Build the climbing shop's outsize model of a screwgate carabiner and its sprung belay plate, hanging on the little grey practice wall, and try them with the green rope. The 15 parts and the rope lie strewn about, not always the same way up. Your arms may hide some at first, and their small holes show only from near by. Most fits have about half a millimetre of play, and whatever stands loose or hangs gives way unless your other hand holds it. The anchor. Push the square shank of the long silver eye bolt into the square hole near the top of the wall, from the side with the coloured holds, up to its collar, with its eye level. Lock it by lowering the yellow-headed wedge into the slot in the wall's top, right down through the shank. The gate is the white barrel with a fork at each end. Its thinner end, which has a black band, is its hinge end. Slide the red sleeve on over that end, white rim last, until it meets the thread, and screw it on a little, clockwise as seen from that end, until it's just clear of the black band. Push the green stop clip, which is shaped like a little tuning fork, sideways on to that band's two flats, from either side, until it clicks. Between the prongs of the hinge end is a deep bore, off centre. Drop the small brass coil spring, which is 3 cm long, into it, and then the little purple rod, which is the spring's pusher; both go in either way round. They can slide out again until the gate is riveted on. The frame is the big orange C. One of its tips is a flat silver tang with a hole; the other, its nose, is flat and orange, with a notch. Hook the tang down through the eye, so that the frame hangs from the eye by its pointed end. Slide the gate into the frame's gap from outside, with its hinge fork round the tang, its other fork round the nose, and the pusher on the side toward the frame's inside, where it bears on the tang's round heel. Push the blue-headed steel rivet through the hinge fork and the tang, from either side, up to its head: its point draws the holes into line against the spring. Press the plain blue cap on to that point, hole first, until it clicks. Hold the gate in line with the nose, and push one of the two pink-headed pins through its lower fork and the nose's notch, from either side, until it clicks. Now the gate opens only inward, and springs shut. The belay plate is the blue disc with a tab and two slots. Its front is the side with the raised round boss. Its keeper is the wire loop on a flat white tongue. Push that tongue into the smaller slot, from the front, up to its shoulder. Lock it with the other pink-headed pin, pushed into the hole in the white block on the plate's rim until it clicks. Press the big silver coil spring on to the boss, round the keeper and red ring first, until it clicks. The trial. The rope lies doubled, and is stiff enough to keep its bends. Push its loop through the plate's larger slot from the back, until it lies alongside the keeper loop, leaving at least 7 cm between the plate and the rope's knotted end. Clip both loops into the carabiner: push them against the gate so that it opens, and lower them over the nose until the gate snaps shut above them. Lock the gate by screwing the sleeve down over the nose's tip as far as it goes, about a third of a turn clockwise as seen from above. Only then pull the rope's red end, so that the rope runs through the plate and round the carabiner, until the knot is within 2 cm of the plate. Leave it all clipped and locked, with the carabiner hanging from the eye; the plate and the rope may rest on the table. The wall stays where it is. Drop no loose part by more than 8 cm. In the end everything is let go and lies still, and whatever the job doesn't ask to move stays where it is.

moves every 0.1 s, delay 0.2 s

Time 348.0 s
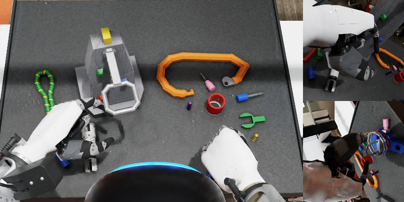C565 R546689310531588537426497568048e586635254 L489679320590540514504525403037e449662244

R505497532495514509500
R502499536494516510500
R502499528496512508500
R502501527496513507494
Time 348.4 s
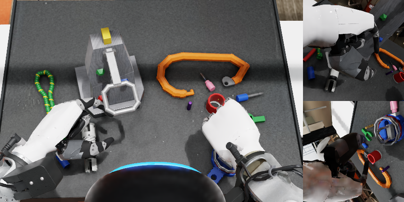C565 R545686322524593528438492578048e584637261 L489679320590540514504525403037e449662244

R501501531496516509494
R495501539496519512493
R498504538495520512500
R494507535495520512494
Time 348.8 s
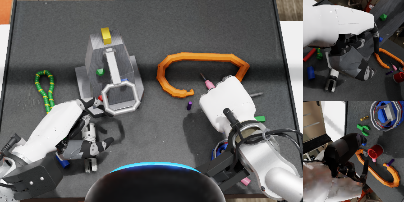C565 R542687331517597519453491588041e578643269 L489679320590540514504525403037e449662244

R493508533495521512500e469515524
R489510531496521512500
R488511530496521512500
R488511528497520511500
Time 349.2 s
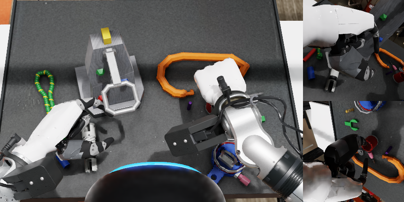C565 R537692341505600508475494597034e568648277 L489679320590540514504525403037e449662244

R487512524497518510500
R490509518498514508500
R491507513499510506500
R491505510500508505500
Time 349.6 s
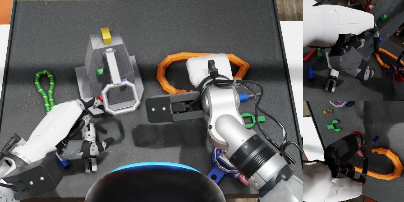C565 R531698348494600502496498600034e557651282 L489679320590540514504525403037e449662244

R488503509500506504500
R489500508500505503500
R491499508501504502500
R492500506501503502500
